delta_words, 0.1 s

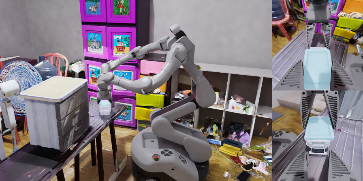R -256 815 1921, 7 74 -67, -100 0 -10, 75. L -253 774 1833, -6 77 64, 100 0 9, 95. Base. Camera 862, 0 34 94, 100 0 0

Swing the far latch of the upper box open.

R left 2 up 18 away 2 tipaway 0 open 1 L right 0 close 10
